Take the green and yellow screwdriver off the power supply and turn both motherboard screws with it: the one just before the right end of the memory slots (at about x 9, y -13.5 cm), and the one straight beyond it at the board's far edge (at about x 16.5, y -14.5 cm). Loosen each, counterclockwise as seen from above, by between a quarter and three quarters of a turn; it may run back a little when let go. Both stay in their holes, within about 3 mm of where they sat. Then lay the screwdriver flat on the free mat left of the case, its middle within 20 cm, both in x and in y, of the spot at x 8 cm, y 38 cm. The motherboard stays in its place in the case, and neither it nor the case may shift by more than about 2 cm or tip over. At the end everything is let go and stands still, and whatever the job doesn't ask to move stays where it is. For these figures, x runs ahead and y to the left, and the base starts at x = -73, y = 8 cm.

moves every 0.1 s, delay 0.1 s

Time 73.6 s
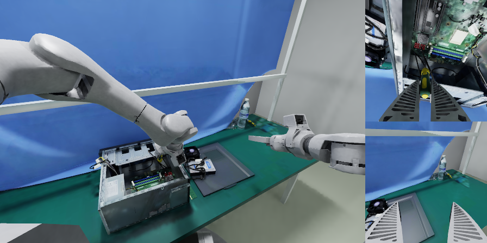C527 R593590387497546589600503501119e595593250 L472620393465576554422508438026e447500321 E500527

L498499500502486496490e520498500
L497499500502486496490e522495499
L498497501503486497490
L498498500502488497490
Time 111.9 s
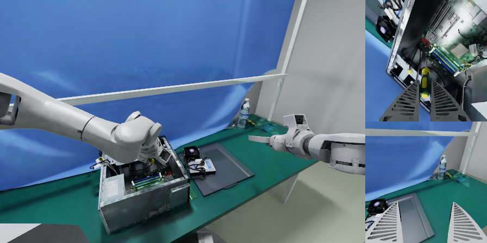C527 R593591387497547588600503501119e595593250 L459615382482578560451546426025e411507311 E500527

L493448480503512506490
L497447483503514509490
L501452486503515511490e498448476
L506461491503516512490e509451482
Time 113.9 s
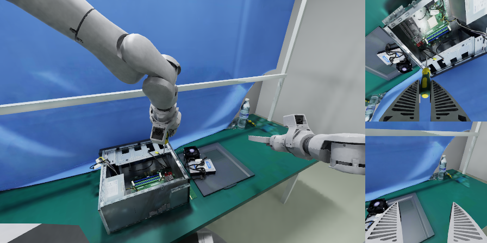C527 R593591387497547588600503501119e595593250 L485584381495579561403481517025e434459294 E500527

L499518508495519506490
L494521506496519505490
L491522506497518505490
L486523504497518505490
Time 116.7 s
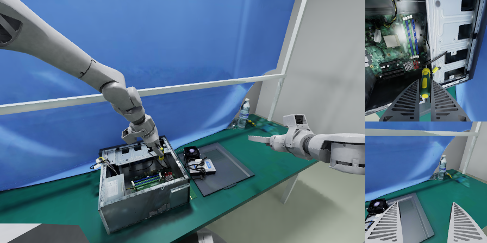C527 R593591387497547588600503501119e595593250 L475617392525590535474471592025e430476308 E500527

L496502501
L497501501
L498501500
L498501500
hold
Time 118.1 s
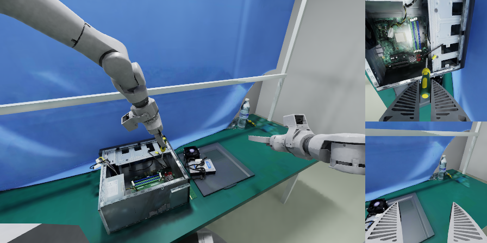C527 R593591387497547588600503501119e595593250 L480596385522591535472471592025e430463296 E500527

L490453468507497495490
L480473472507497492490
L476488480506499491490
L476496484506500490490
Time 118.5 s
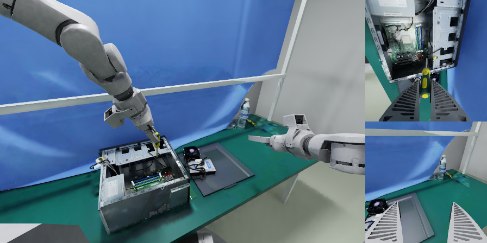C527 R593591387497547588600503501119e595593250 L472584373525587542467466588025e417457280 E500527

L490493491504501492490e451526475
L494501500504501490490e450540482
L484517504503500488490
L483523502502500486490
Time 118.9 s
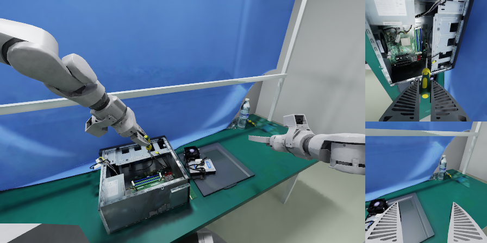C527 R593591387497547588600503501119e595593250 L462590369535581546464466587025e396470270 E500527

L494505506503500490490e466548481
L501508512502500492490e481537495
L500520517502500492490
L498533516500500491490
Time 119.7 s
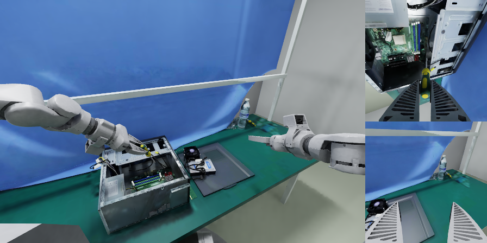C527 R593591387497547588600503501119e595593250 L459604380548572550459468586025e385492274 E500527

L505525506e503513518
L503522503498499499490
L503516503
L505509504
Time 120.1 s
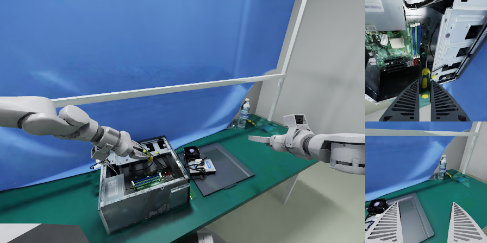C527 R593591387497547588600503501119e595593250 L460613382547573549459469586025e387495280 E500527

L505507504
L504505504
L504504504
L505503505
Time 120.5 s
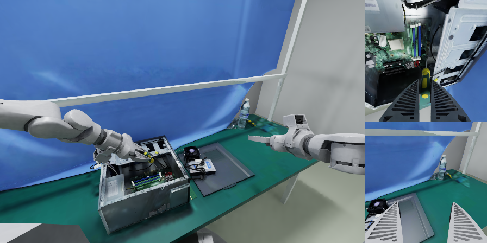C527 R593591387497547588600503501119e595593250 L460616383547573549459470586025e389496284 E500527

L505503505501500500490
L504502504
L504500502
L503498502
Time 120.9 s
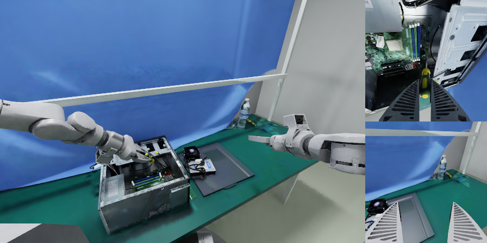C527 R593591387497547588600503501119e595593250 L460618384547574549459469586025e390496286 E500527

L503496502
L503496502
L503496502
L503496502
L503497502
L502497502
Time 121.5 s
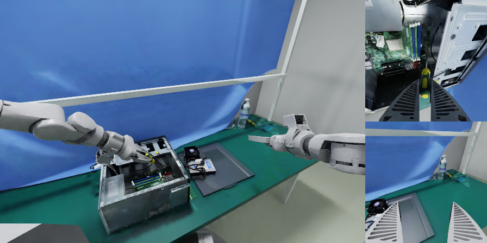C527 R593591387497547588600503501119e595593250 L461618384547573549459469586025e390496286 E500527

L501498501
hold
hold
hold
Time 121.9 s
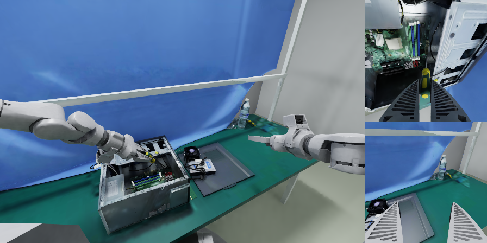C527 R593591387497547588600503501119e595593250 L461617384547573549459469586025e390496286 E500527

hold
L500502501
L501505502
L501507502
L501508502
L500507502
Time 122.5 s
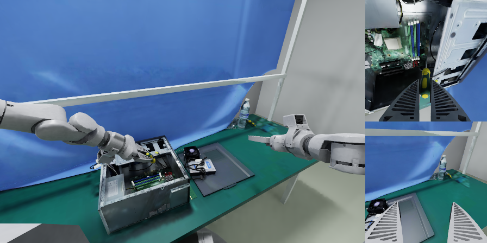C527 R593591387497547588600503501119e595593250 L462618385548573549459469586025e390496287 E500527

L500507502
L501507502
L501507502
L500505500
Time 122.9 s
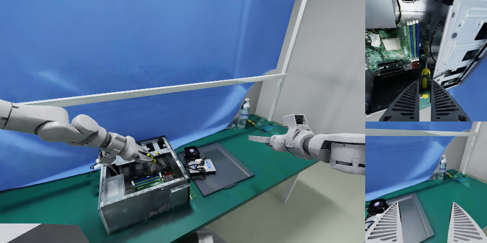C527 R593591387497547588600503501119e595593250 L462621386547573549459469586025e391497289 E500527

L500503500
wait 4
L500501500
L500502500
hold
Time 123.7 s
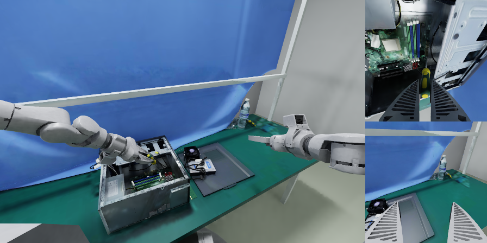C527 R593591387497547588600503501119e595593250 L462621386547573549459469586025e392497290 E500527

L500502500
hold
L500502500
L500502501
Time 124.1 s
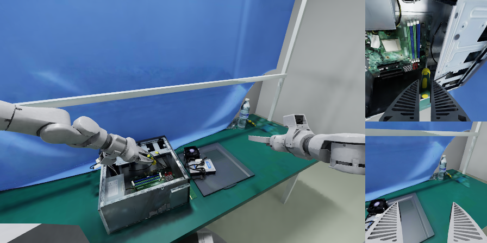C527 R593591387497547588600503501119e595593250 L462622386547573549459469586025e392498290 E500527

L500502501
hold
hold
hold
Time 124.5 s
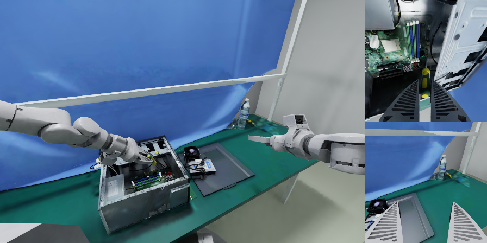C527 R593591387497547588600503501119e595593250 L462622387547573549459469586025e392498290 E500527

hold
L500501499499498499490
L500501500499496498490
L499501499498491496490
L499501499497488495490
L499501498497487494490
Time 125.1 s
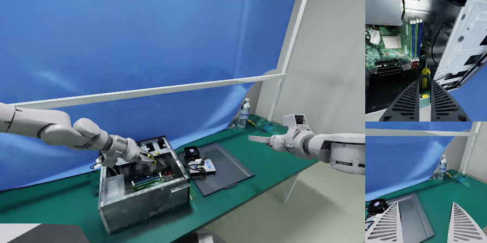C527 R593591387497547588600503501119e595593250 L462622387546571553448473581025e391499289 E500527

L499501498498487494490
L499502498498487494490
L500502498497487494490
L500502498497487494490
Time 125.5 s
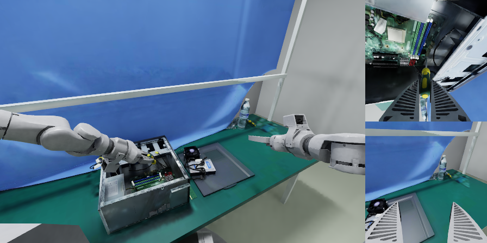C527 R593591387497547588600503501119e595593250 L462622388542569559431481570025e389501287 E500527

L500502497497488494490
L500503497497488494490
L500502497497487494490e501500503
L500502497497487494490e502500504
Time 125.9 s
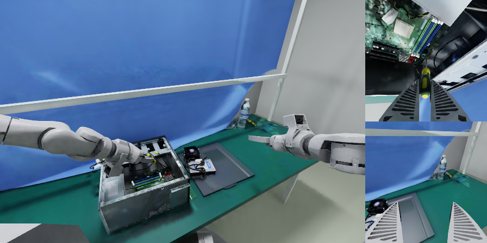C527 R593591387497547588600503501119e595593250 L462622388536567564418490556025e388503287 E500527

L501502498497488494490
L501502498497488494490
L501502497497487494490
L501502497497487494490
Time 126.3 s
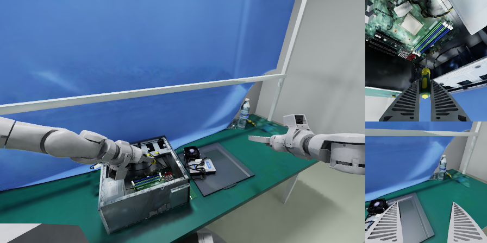C527 R593591387497547588600503501119e595593250 L461622388530567568408500540025e389504288 E500527

L501503497497487494490
L501503497498488494490
L501503497498488494490
L501502497497487493490e506500509
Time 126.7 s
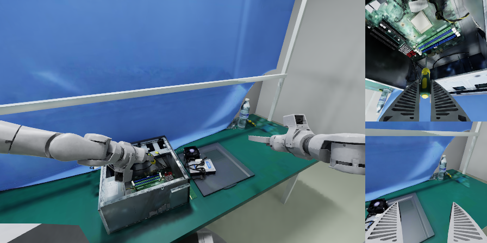C527 R593591387497547588600503501119e595593250 L461622388523567571403509523025e390506290 E500527

L501502497497487493490e507500511
L502502498497488494490
L502502498497488494490
L502502497497488494490
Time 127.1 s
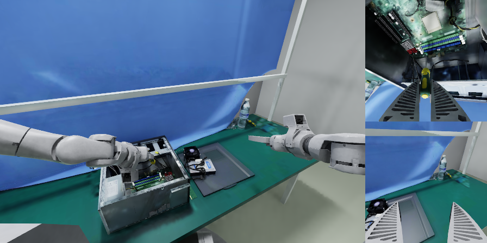C527 R593591387497547588600503501119e595593250 L460622388515568572402519504025e392507293 E500527

L502503497497487494490
L502503497497487494490
L502503497497488494490
L502503497497488494490
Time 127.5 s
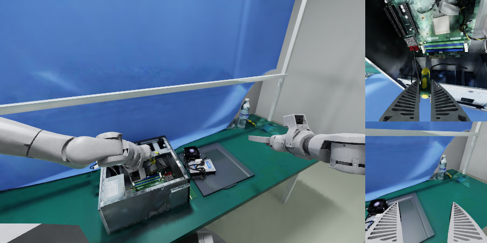C527 R593591387497547588600503501119e595593250 L460621388508569572405527485025e394509297 E500527

L502503497497487494490
L502503496498490495490
L502503496499493496490
L501502497499497498490
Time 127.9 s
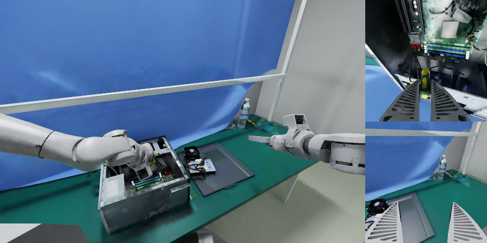C527 R593591387497547588600503501119e595593250 L460622388502570571410533470025e396511300 E500527

L501502498
L501501498
L501501498
L501501498
L501501498
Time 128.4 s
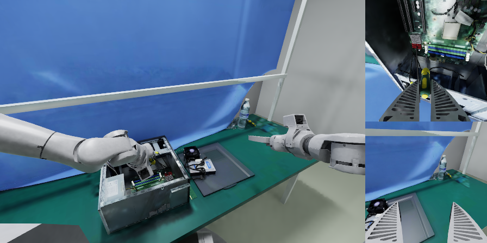C527 R593591387497547588600503501119e595593250 L460622388502570571411533470025e397512300 E500527

hold
hold
hold
hold
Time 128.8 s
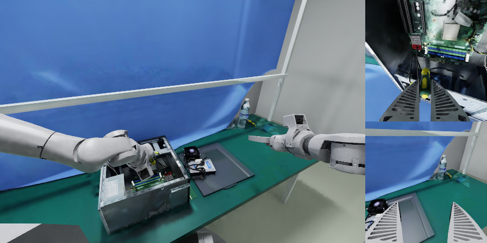C527 R593591387497547588600503501119e595593250 L461622387502571571411533470025e396511300 E500527

L500500500500503501490
L500500500501507503490
L500499502503510505490
L500498503503511505490
L500498503502509504490
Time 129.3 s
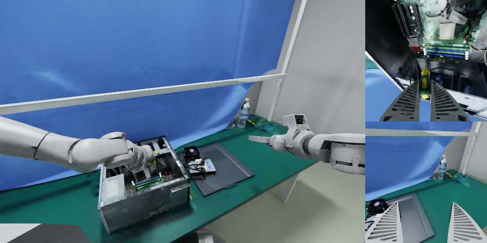C527 R593591387497547588600503501119e595593250 L461623387507570571406529481025e395510298 E500527

L499497503502507503490
L500497503502504502490
L500497503
L500497503
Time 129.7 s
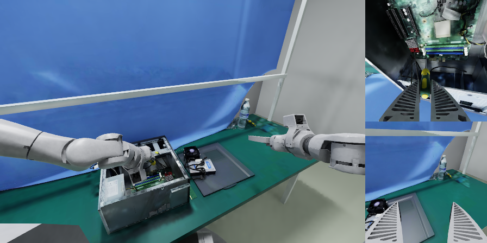C527 R593591387497547588600503501119e595593250 L461623387509569571404526487025e393509296 E500527

L500496503
L500496503
L500497503
L500499501
hold
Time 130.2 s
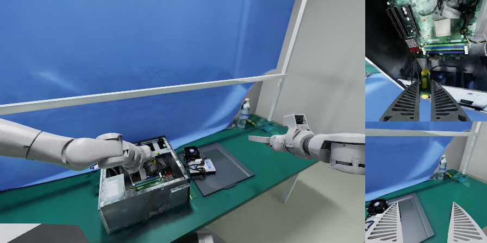C527 R593591387497547588600503501119e595593250 L461622387509569572404526488025e393509296 E500527

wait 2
L500498500
L500496500
L500494499
L499495497
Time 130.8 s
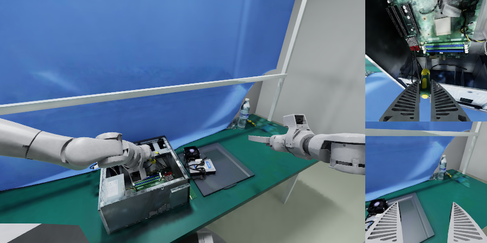C527 R593591387497547588600503501119e595593250 L461621387509568572404526487025e393509295 E500527

L499496496
L500495496
L500495496
L500495496
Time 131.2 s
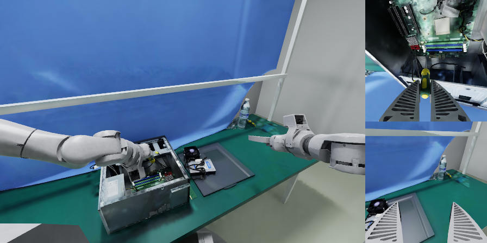C527 R593591387497547588600503501119e595593250 L460618386509568572404526487025e392508293 E500527

L500495497
L500495497
L500498497
hold
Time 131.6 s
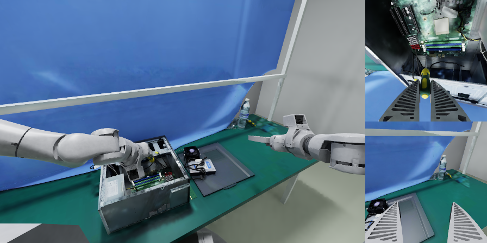C527 R593591387497547588600503501119e595593250 L460617385509568572404526487025e391507292 E500527

hold
hold
L502487494500501502490
L504474489500502503490
L505456485501503505490
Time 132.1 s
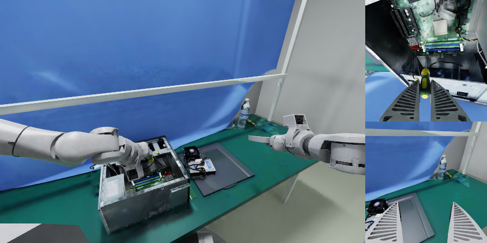C527 R593591387497547588600503501119e595593250 L460612383508569572404524488025e389505289 E500527

L502446481501503507490
L495444479499503511490
L487446478498504515490e498465476
L479453481497505517490
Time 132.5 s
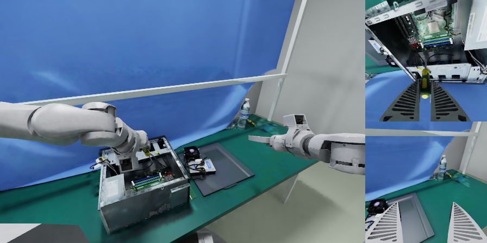C527 R593591387497547588600503501119e595593250 L457594373500572570401508492025e387495281 E500527

L475459485497505518490
L472468487496504518490e510462488
L472475487495504518490e515459492
L480479496498502512490
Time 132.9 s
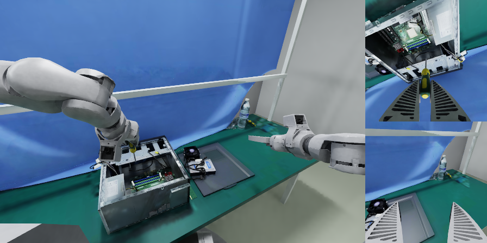C527 R593591387497547588600503501119e595593250 L447582366486575565401483498025e389483275 E500527

L479483495496502512490
L472486488493503515490e519466494
L479487493496503512490e519467494
L481486493497504512490
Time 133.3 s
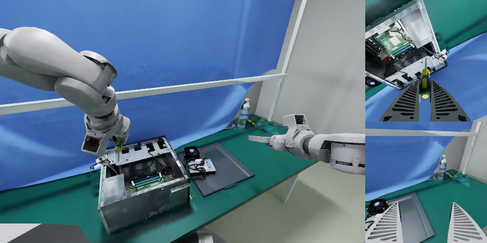C527 R593591387497547588600503501119e595593250 L438577363475576561406467503025e395472272 E500527

L476491486494506514490
L474496480492508516490e519473489
L477499478492510516490e522470488
L479498478492511516490
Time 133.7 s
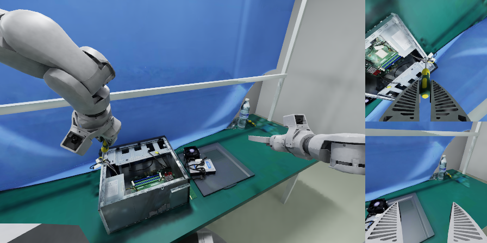C527 R593591387497547588600503501119e595593250 L428576355466576556415450517025e401463269 E500527

L479500477492512515490
L479502476491511515490e521479490
L479503475490511515490e527476493
L477501477490510516490
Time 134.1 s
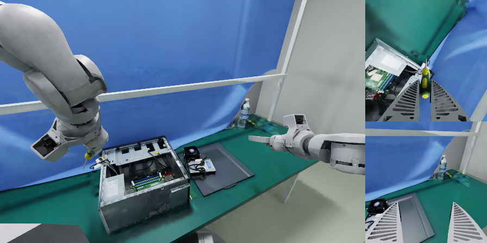C527 R593591387497547588600503501119e595593250 L420578345459575552431437536025e408456267 E500527

L477504476489510515490
L478507475489509515490
L478509473488509515490e527488508
L477510473487509515490e531488512
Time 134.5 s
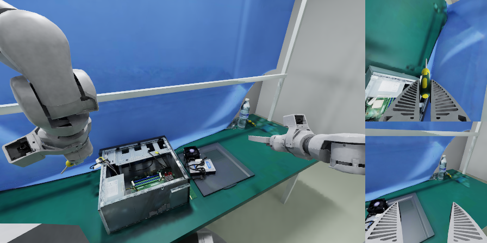C527 R593591387497547588600503501119e595593250 L412580336450573547450432554025e416451269 E500527

L475510473487508515490
L476512473487507515490
L476513473486507515490
L476515472485506515490e541504533
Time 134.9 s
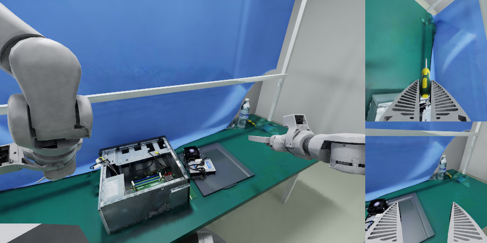C527 R593591387497547588600503501119e595593250 L402584326440569540470434569025e428450277 E500527

L477516472485506515490e548507537
L476517473486506515490
L477518472486505514490
L486513481490503509490e535517527
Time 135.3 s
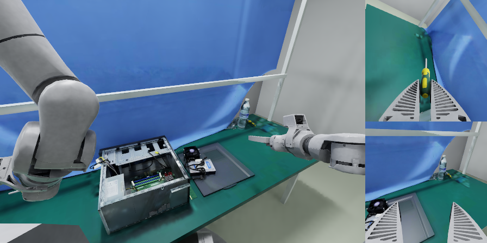C527 R593591387497547588600503501119e595593250 L393590316430563533489445583025e443455290 E500527

L486514481490502509490e540521526
L481517479488502511490
L485515482490501509490
L486516482490501508490e535535524
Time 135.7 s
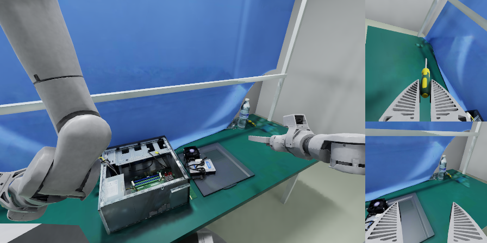C527 R593591387497547588600503501119e595593250 L387595309423558527498456590025e456466302 E500527

L483520479489502510490e542545526
L485518483490502509490
L487521482490501508490
L485525480489500508490
